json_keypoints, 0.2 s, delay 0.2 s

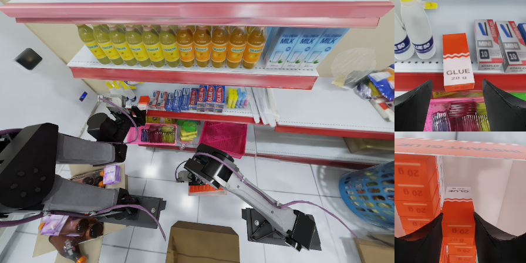R 160 36 104, -6 28 -96, 99 15 -1, 35. L 385 333 504, 99 -1 -15, -1 -100 0, 63. Camera 58 4 976, 45 8 -89, 10 -99 -4
{"right": {"points": [167.2, 1.7, 218.4, 132.9, 31.7, 103.9, 187.7, 40.0, 103.1]}, "left": {"points": [266.1, 334.1, 521.6, 384.5, 291.5, 503.9, 385.1, 375.0, 503.7]}}

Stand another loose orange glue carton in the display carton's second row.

{"right": {"points": [167.7, -8.5, 206.0, 137.7, 23.8, 91.7, 186.1, 31.0, 91.5]}, "left": {"points": [288.2, 333.5, 490.7, 406.3, 289.7, 473.5, 407.6, 373.6, 473.3]}}
